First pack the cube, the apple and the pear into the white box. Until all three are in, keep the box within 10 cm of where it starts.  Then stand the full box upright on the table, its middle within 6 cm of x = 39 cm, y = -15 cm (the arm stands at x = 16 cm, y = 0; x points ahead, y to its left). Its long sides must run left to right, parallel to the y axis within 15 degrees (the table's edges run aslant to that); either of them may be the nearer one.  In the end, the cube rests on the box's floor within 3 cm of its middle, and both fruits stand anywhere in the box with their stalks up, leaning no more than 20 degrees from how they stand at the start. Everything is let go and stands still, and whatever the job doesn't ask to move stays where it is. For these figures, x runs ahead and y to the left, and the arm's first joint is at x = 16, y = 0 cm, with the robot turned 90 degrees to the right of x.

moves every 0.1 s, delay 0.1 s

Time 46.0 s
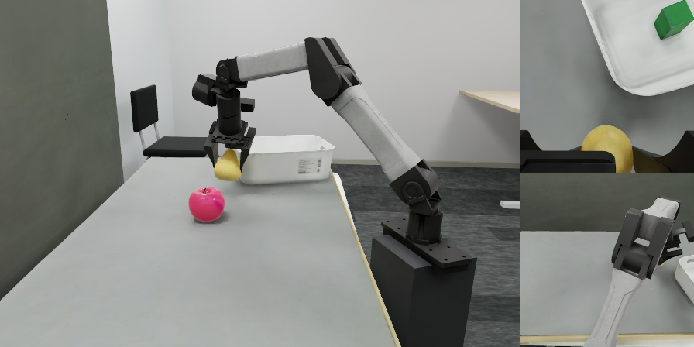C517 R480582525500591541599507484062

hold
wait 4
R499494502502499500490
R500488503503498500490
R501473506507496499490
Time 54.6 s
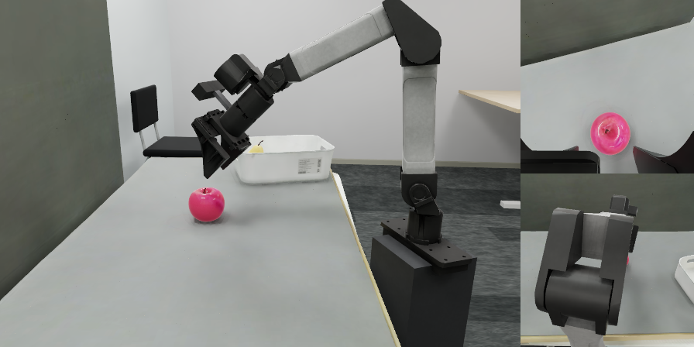C517 R474569481434571525536501593074

R500500507
R499500507
R499500506
R499500505
R499499504
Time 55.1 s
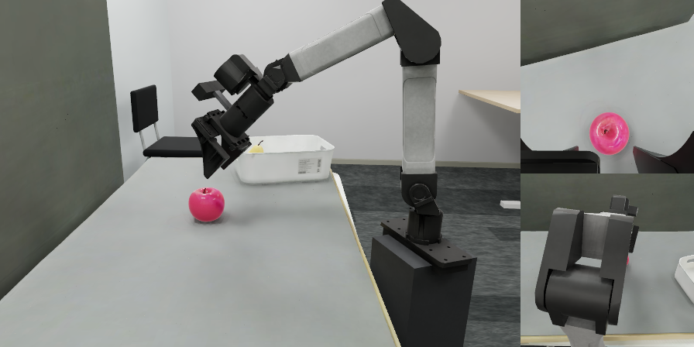C517 R475569482435571526537500593074

R499498503
R498498503
R498498503
R498497502
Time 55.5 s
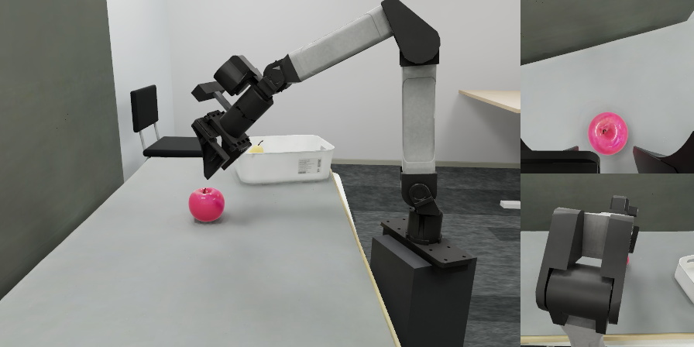C517 R475570482435571527538500593074

R498497501
R498496500
R498496500
R498496500
R496499501
R495501501
R490508504
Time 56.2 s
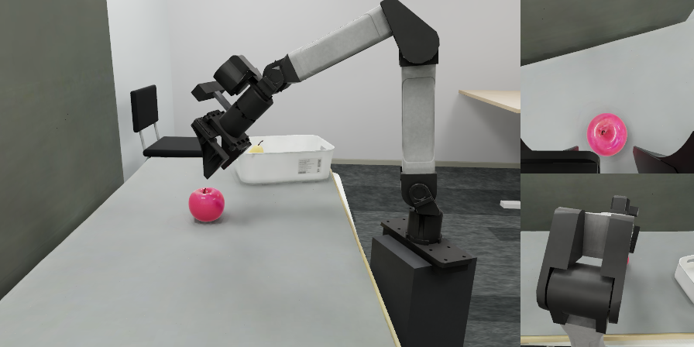C517 R474570483435571527538500592074

R487515506
R484520507
R484522507
R488518504
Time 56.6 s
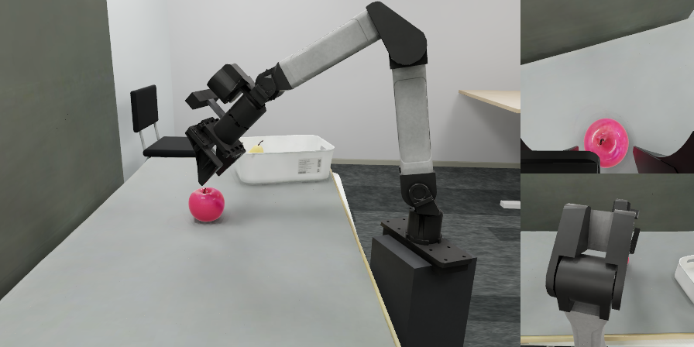C517 R471575485436572527539500592074

R491513502
R494507501
R498507500
R501512499
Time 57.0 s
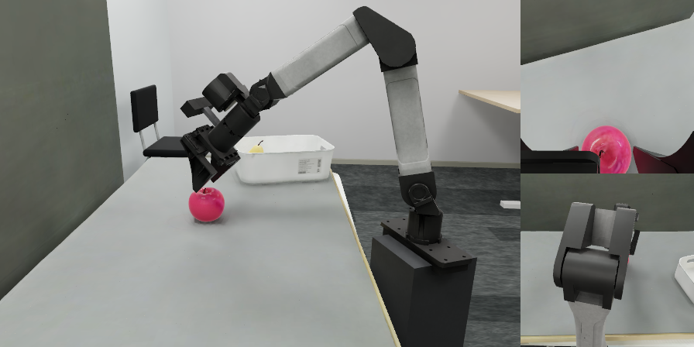C517 R468578486434570528539500592074

R504515498
R506519498500499497500
R508521497499499496500
R509522497499499496500
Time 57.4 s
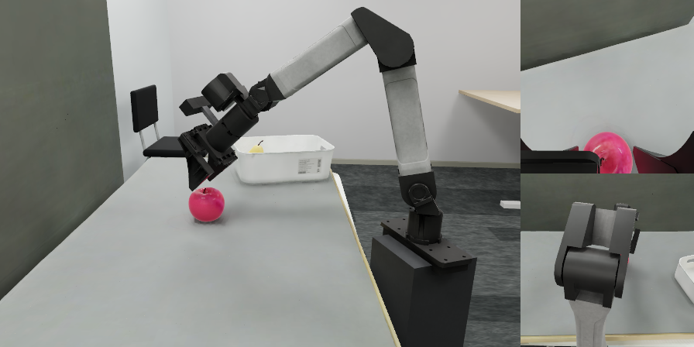C517 R466578486432568529539501592074

R510523496499499496500
R511521496499498496500
R510518496499498496500
R510516496499499496500
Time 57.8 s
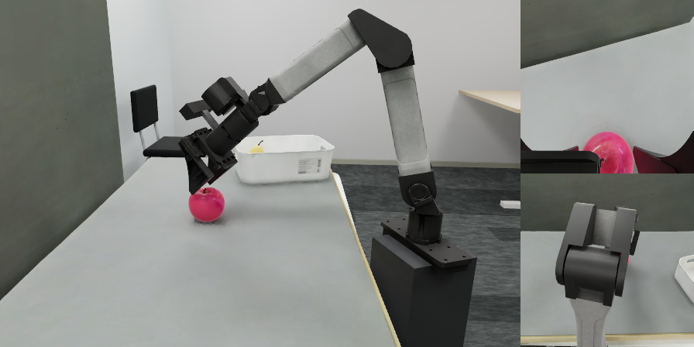C517 R466580486432568528539501592074

R509515497499499496500
R510516497499499496500
R510516496499498495500
R509514497499499496500
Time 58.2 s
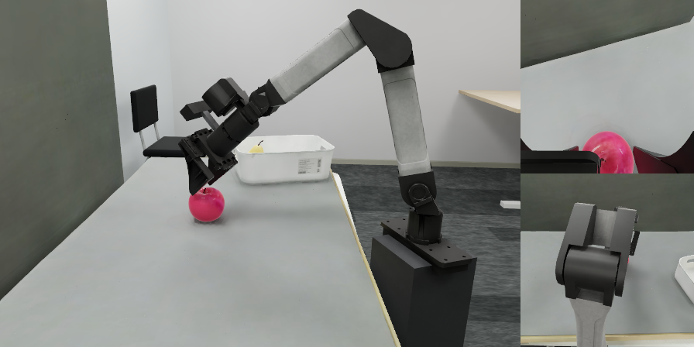C517 R466581486433568528539500592074

R506509498500499497500
R504504499
R502501499
hold
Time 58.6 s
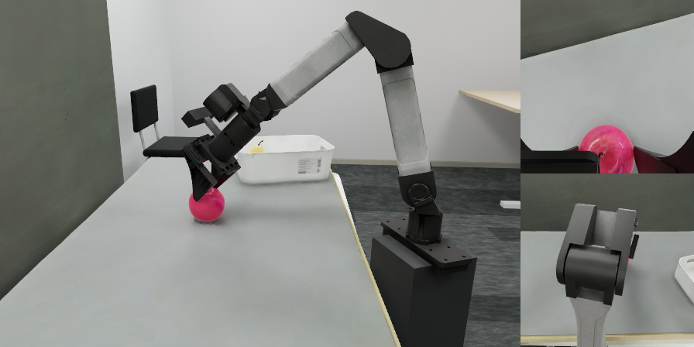C517 R468583486434570528539500592074

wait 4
R501500499500500499493
R501500499500500499493
R501500499499500499487
R501500499499500499488
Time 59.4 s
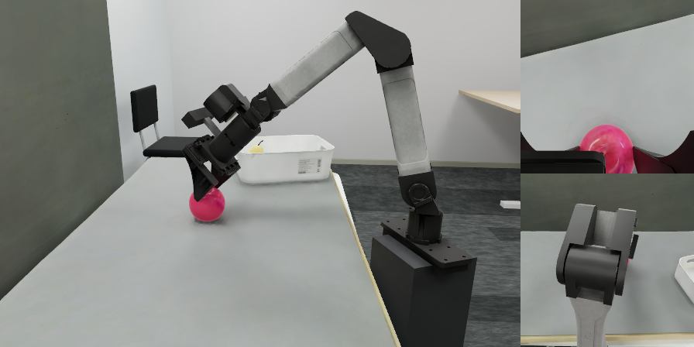C517 R468584486434570528539499592069

R501499499499500500489
R500499499499500500491
R500500499499500500493
R501500499499500500493
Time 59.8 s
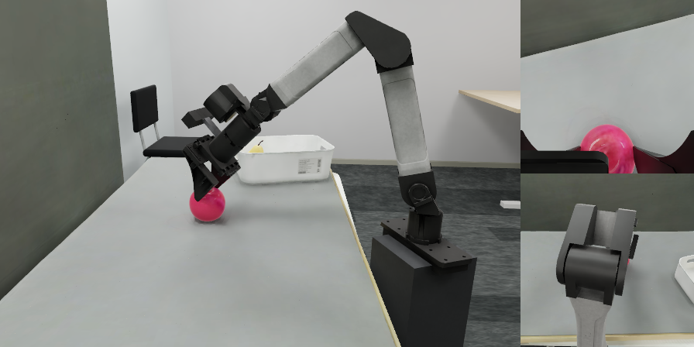C517 R468584486434570528539499592067

R501496499
R500492499
R500482499
R500473499
R500469500
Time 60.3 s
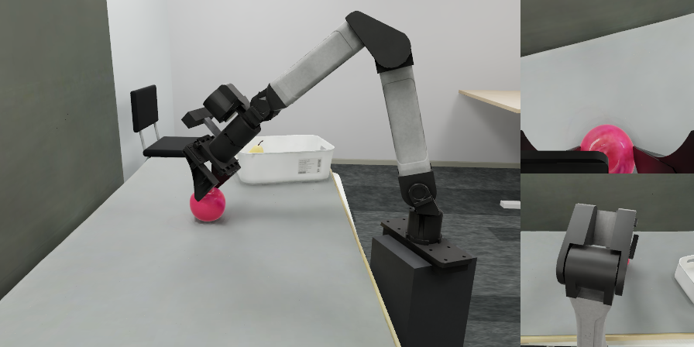C517 R469584486436571528539499592067

R497466500
R494466501501500505490
R492468502501500506490
R491470502501500507490
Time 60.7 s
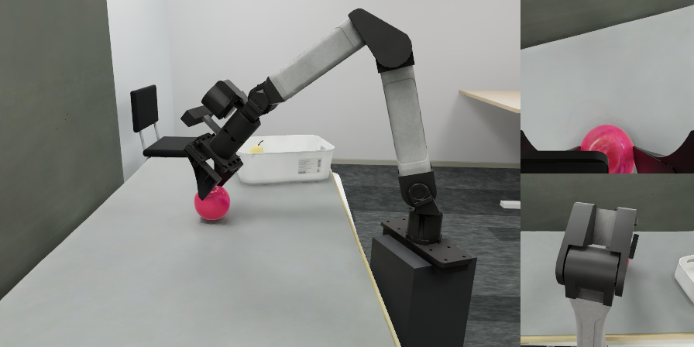C517 R471583485439575526538498592067

R490471502502500507490
R489471502502500508490
R488470503502500508490
R489472503502500508490
